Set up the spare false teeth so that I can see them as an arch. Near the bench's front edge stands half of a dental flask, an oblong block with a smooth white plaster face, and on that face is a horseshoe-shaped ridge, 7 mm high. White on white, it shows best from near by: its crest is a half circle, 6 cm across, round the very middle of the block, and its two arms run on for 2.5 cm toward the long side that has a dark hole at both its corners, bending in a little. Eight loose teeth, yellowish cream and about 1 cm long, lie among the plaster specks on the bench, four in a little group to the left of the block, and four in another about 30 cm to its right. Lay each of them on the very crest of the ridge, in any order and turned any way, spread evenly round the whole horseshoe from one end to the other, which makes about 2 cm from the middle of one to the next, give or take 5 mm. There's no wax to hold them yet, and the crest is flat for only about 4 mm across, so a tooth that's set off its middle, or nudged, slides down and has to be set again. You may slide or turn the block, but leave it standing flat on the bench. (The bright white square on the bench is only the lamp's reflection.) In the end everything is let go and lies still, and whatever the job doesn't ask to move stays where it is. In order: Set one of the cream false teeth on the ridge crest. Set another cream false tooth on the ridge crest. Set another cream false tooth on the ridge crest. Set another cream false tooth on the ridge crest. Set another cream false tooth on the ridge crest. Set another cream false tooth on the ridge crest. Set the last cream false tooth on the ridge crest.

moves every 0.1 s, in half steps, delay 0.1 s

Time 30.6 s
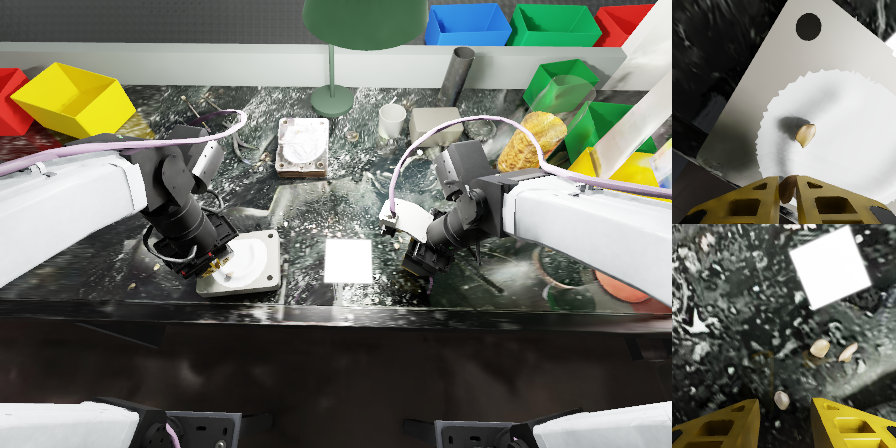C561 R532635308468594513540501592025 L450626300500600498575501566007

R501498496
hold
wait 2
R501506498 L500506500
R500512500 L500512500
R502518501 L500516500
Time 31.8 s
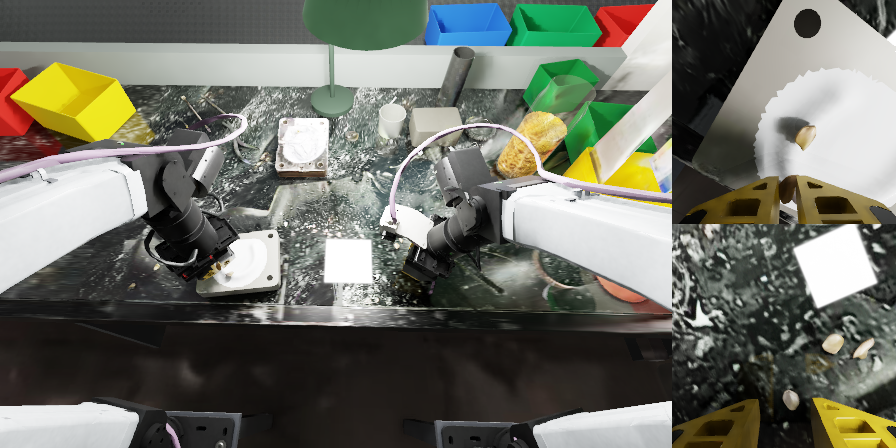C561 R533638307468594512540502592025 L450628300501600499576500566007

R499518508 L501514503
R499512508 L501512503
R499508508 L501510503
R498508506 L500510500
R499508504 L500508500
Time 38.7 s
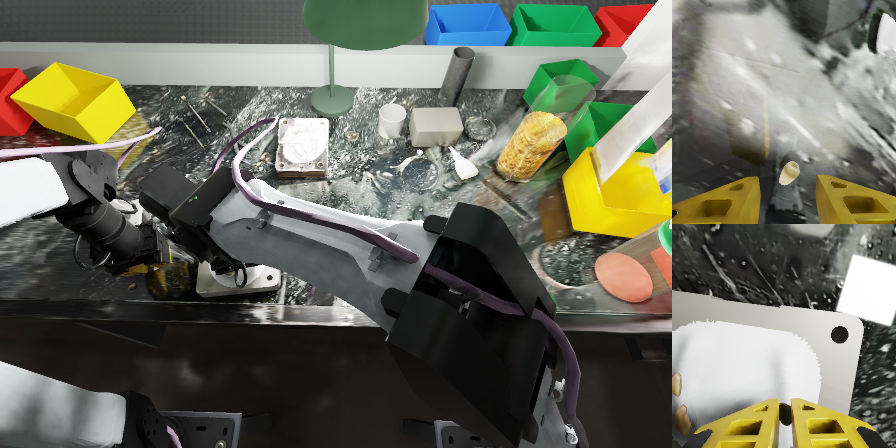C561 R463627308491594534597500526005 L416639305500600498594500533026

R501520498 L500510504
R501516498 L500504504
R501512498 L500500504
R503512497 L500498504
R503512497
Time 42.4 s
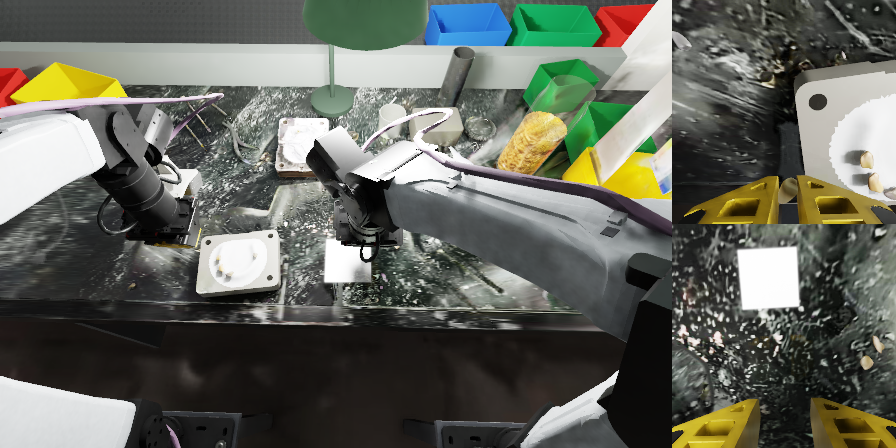C561 R514626316506595531600497492024 L438622308500600497600500498008

R569498522507508505500 L544496504504510501500
R555504519507506505500 L537500505504510501500
R543508516507504505500 L530506505502508501500
R533504515507502505500 L523508507502506501500
R520494516509500505500 L515508506
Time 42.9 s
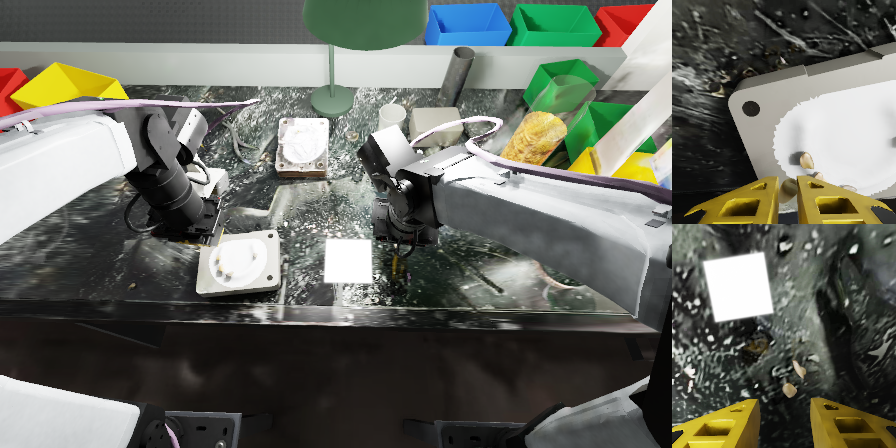C561 R529631318509595530599496483024 L447622309499600497599500488008

R508494514509500505500 L508510507504504501500
R504498512509500505500 L504512506
R503502510507502505500 L503514503502504501500
R504504508505502504500 L502518501500506500500
R505506510505504504500 L501520496499506502500
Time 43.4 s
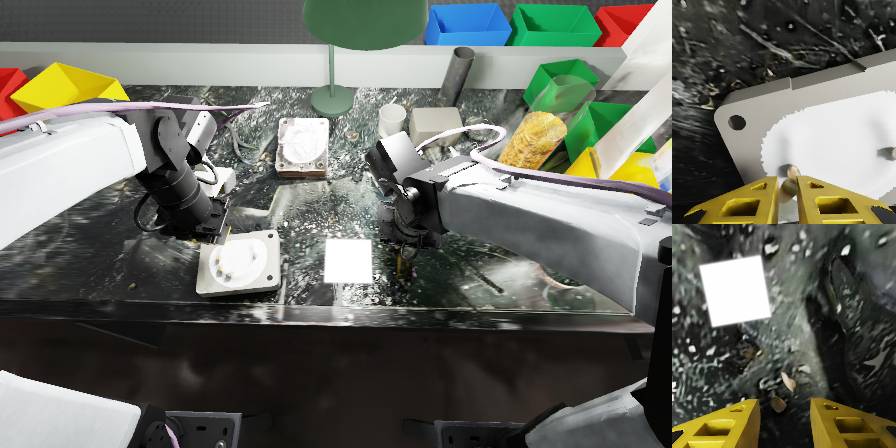C561 R530633319508594532598497483024 L449623310500600499599500487008

R505510508503504503500 L502522494499508502500
R506514507503506503500 L502522494497508501500
R506512507 L500518494497506501500
R507510505 L500516496
R507506505 L498512493
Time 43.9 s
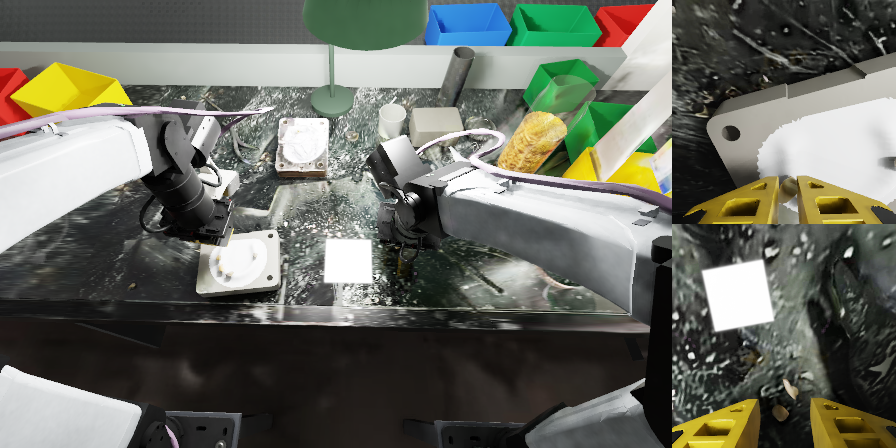C561 R530634319507594534598499481024 L449625310500600499599500485008

R507506505 L498512493
R507506503 L498512493
R507506503 L498512493
R506504502 L498508493
L500506496
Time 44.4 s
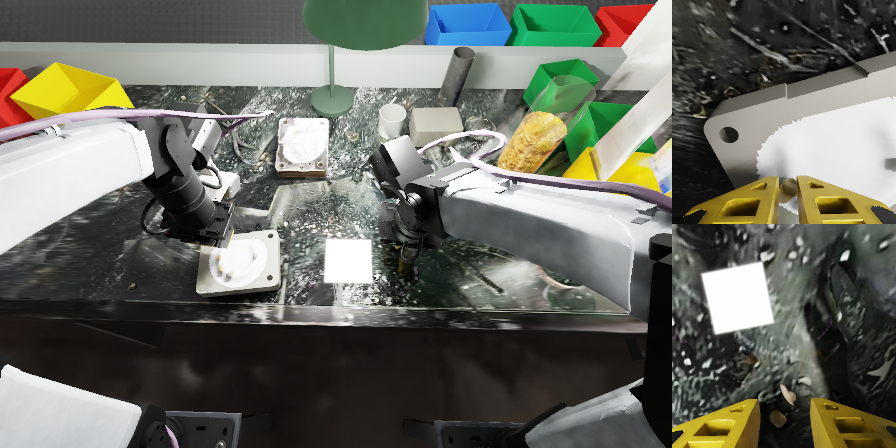C561 R531635320507594534598499480024 L449626310500600498599500485008

hold
hold
hold
hold
R500508500500494500500 L500504500
R500516500500490500500 L500508500
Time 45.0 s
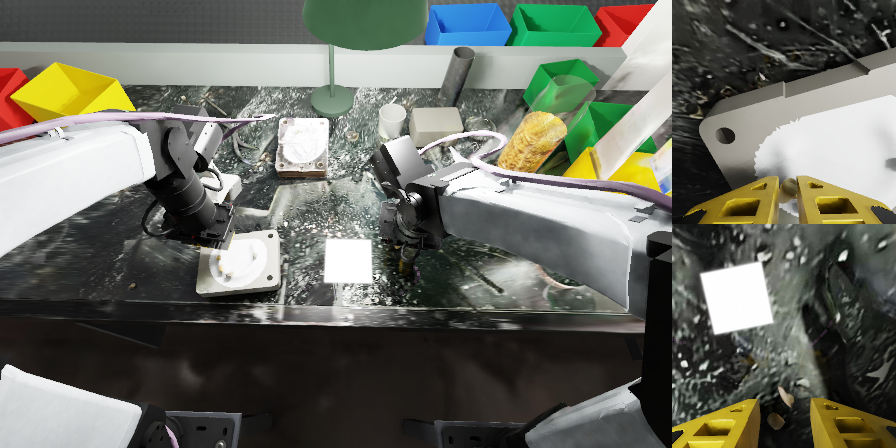C561 R531635320507594534598500480024 L449627310500600498599500484008

R500520500498486499500 L500512500
R498516499498488499500 L500510500
R497512503500488500500 L502510501
R497512503503486499500 L502510501
R499516502501484498500 L502512501
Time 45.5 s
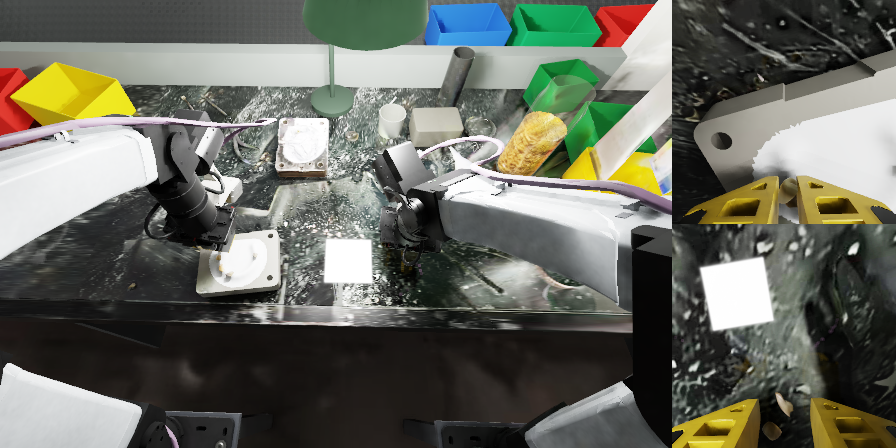C561 R531638320505594533599500484024 L449628309500600498599500484008

R500516500501486498500 L502512501
R497510501500488500500 L501508503
R497504503502492501500 L501504503
R497500503502492501500
R497500501501494498500
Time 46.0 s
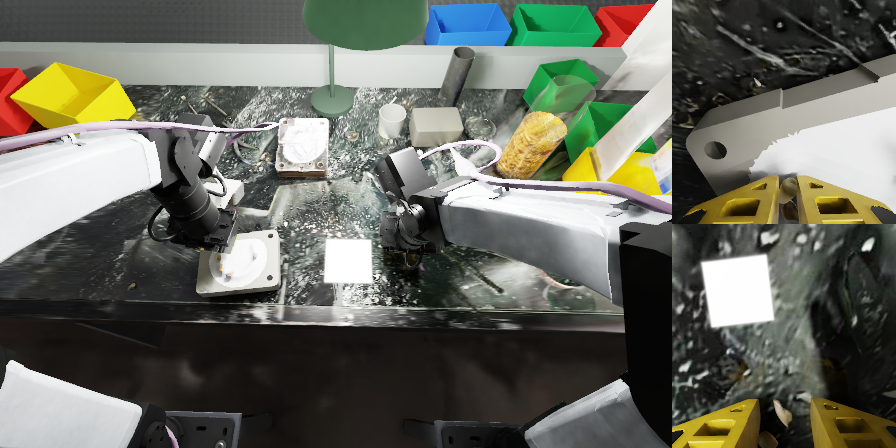C561 R531640320504594534599500488024 L449630309500600498599500483008

hold
hold
R500500500501496498480 L500500500500500500519
R500500500501498498480 L500500500500500500519
R500500500500498500491 L500500500500500500512
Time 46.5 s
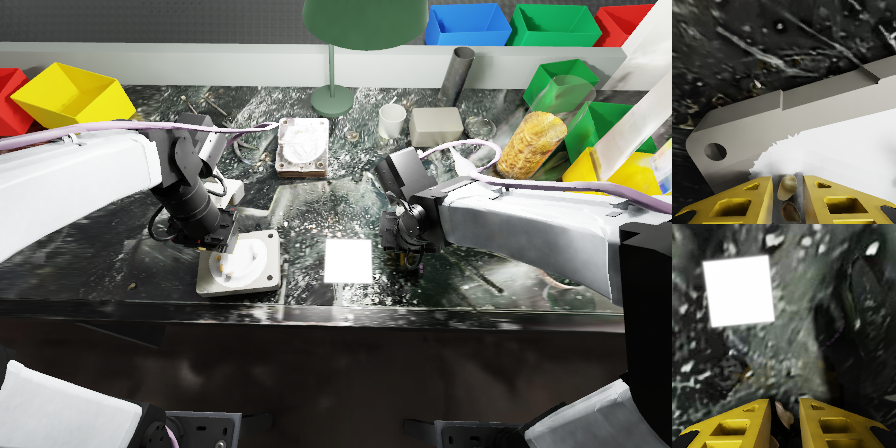C561 R531640320503594534599500490009 L449630310500600498599500483019

hold
hold
hold
R500482500500502500505 L500482500
R500462500 L501464503
R488434498500506500500 L491446501500504500500
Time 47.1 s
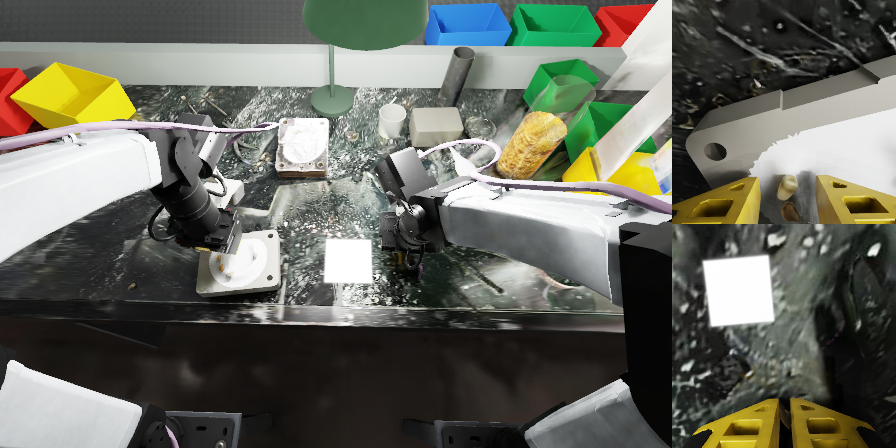C561 R531640319504594533600499491005 L449630309499600497599500483026

R475406497502510501500 L483432504503506499500
R449402494505512504500 L465444496503508499500
R431414485507514503500 L450456485503508499500
R428438475504514501500 L441466480504508500500
R430456471501518498500 L440476477504510500500
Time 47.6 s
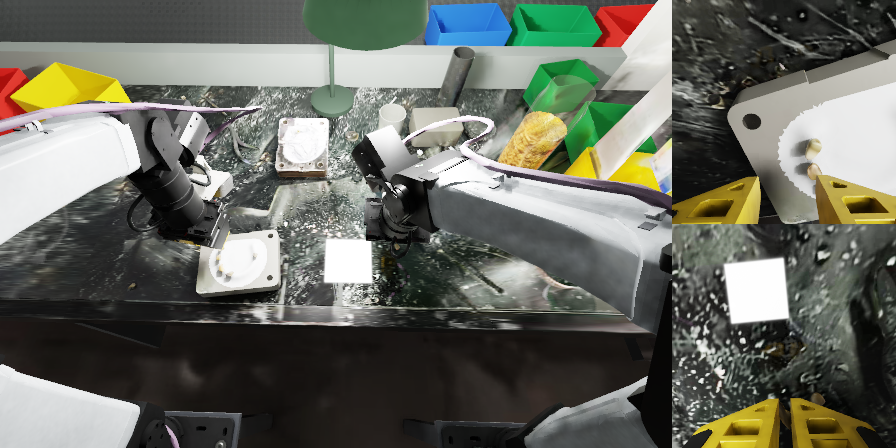C561 R522629319503594534599501490005 L444624309500600497598500481026

R430466476501520498500 L440486473502510501500
R429476480501520498500 L440490473502512501500
R428484475500520496500 L439490475502512501500
R430484476501520496500 L440490477504512501500
R427482479503520497500 L439490479506512500500
